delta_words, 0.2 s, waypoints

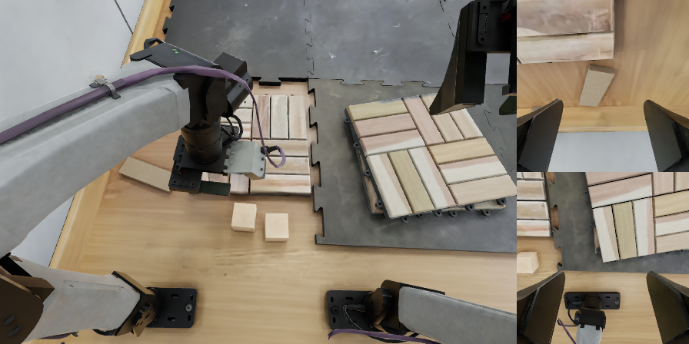R 277 251 205, 0 89 46, 100 0 -1, 87. L -138 442 202, -12 99 1, -9 0 -100, 86. Camera 560, -1 92 40, 100 1 0

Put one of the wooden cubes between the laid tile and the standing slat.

R right 0 L right 41 down 4 near 26 tipnear 1 ccw 1 tipright 8 open 1
